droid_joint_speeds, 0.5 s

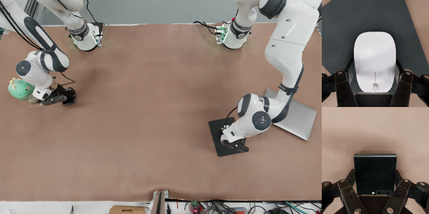R joints -16 16 6 -148 -6 165 -20, 435 -588 8, 0 0 -100, 30 -95 0, 72. L joints -5 45 -8 -92 8 137 2, 674 392 15, -1 0 -100, -33 -95 0, 62. Camera 826 27 938, -33 -2 -94, 0 100 -2

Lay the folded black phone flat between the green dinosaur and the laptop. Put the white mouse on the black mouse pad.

[0.00, 0.00, 0.00, 0.00, 0.00, 0.00, 0.00, 0.62, 0.00, 0.00, 0.00, 0.00, 0.00, 0.00, 0.00, 0.74]
